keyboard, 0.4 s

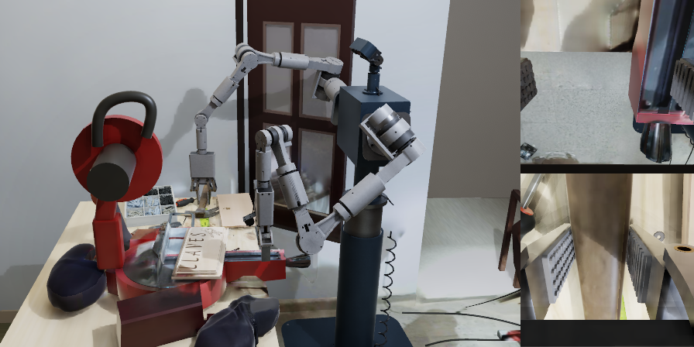R -223 819 1938, 0 100 1, 100 0 -3, 34. L 10 701 1289, 1 100 0, -11 0 99, 81. Camera 838, 0 34 94, 100 0 0

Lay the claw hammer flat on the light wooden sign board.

R> d10 r38 s5 q1 x34
